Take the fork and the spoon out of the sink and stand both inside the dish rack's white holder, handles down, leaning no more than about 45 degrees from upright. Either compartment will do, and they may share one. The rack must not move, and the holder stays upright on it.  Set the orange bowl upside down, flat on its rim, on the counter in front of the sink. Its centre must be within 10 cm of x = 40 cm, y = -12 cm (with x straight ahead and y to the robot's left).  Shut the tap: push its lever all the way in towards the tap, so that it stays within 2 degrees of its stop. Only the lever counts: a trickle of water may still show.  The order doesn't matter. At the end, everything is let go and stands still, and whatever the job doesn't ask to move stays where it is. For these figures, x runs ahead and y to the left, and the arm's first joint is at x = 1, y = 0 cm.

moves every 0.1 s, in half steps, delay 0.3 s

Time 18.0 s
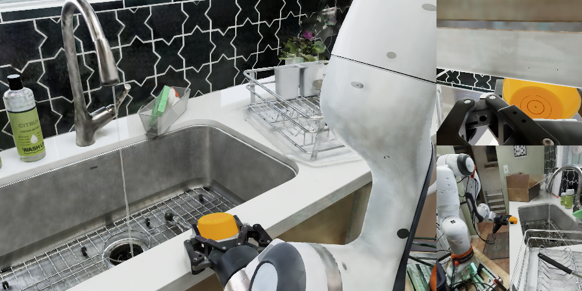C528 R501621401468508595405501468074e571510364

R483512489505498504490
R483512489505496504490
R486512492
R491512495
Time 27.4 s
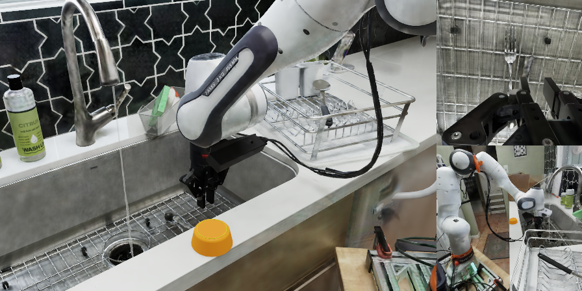C528 R496647449498600501428499431024e567513381

R491578539506498505500
R492572532505498504500
R491562527505498504500
R491552524506498505500
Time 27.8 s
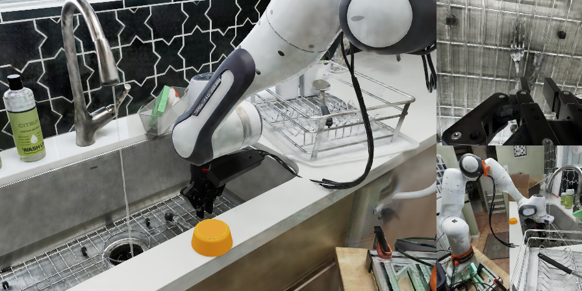C528 R495658453496600503428499430024e559519384

R492546519506500505500
R495538516503500505500
R496532515503500505500
R496528515503500505500
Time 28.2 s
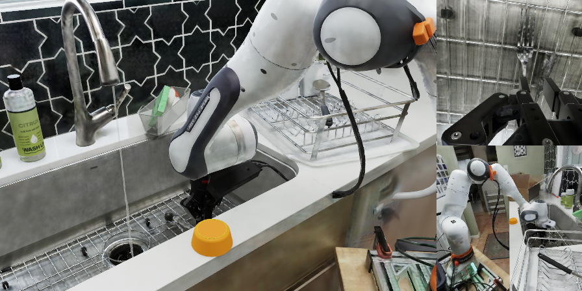C528 R494666456496600504429500430024e553524387

R497526513503500505500
R497526513503500505500
R498526512503500505500
R498520512
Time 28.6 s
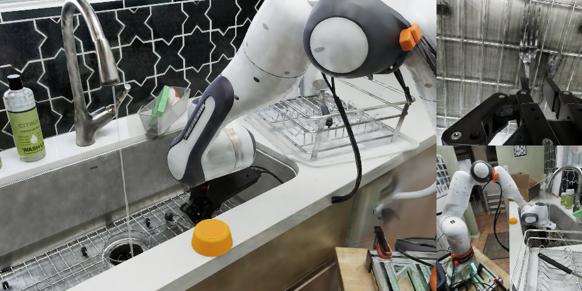C528 R493670457496600505429500430024e550526389

R500516510
R498510509
R499508507
R499506507
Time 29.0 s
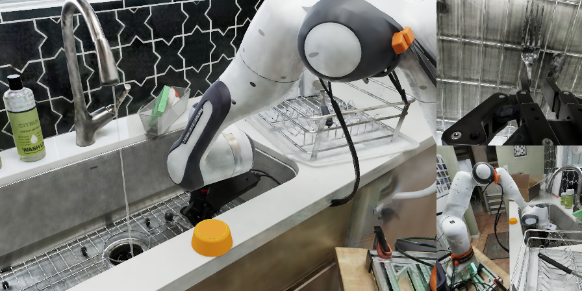C528 R493673458495600505429500429024e549528390

R501506506
R503506505
R504504501
R504502498
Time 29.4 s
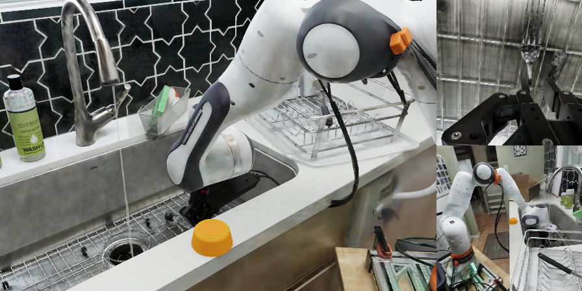C528 R493673458495600505429500429024e549528390

R504500495
R504498495
R504498495
R503496497
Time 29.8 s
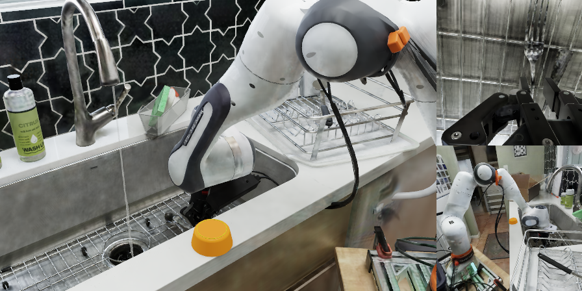C528 R493674459493600506429500430024e549529392

R503496497
R501496498
R501496498
R501496498
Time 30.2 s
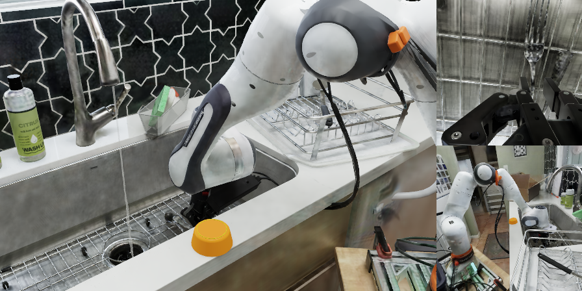C528 R493674459494600506429500430024e549529392

R497506500
R496514502
R495520503
R495524506
R495528509
R494530513501498498500
R492532514
R489532517
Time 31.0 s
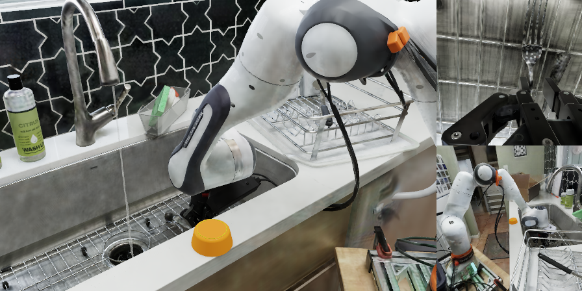C528 R493675458493600506429499429024e549529392

R487528516
R487522516
R486518514
R486514514
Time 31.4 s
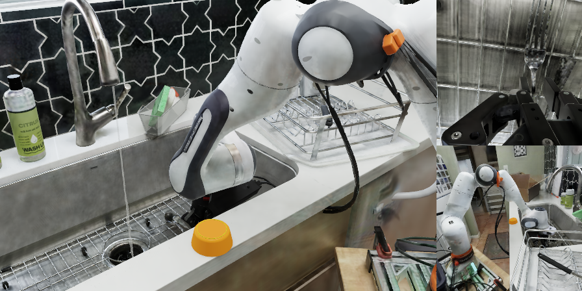C528 R493678458494600506430500429024e548530393

R487514513
R487514513
R491514511
R494510508
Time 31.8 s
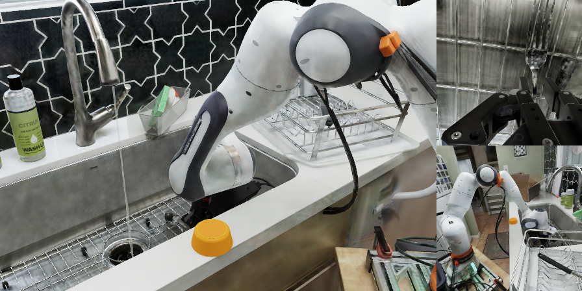C528 R493679459494600506430500429024e547531393

R496506505500500500476
R497500500500500500476
R498498499500500500479
R501496498500500500488
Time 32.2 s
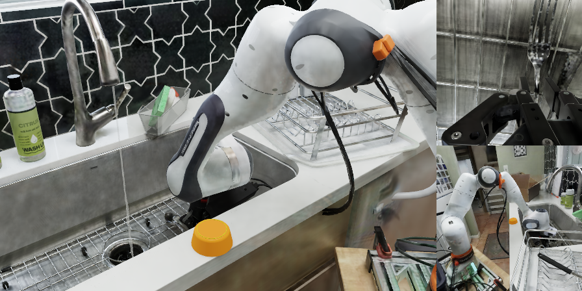C528 R492680460494600507430500429023e546533394

R503496497498500499495
R503496497498500499495
R503496497498500499495
R503496497
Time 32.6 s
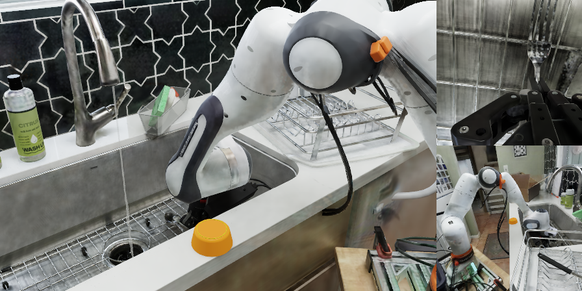C528 R491681461494600507430500429005e546534394

R503496497
R503496497
R503496497
R503496497
R503496497
R503496497
R504496498
R503496500
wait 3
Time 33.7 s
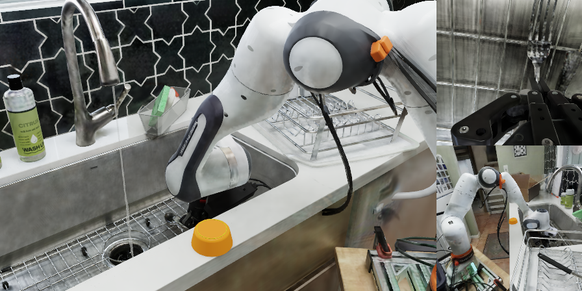C528 R491681460494600506430500429005e546534394

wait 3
R501476498
R501450498
R504412498502490491495
R507386498501480486495
R511362499502474478495
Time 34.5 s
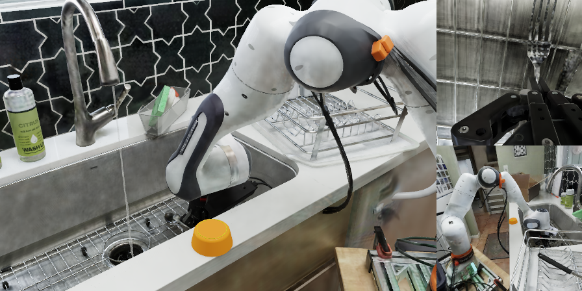C528 R491679461494600506430500428005e547532393

R513352500500470474495
R517348508501468473495
R515348517503466471495
R517352527504464473495
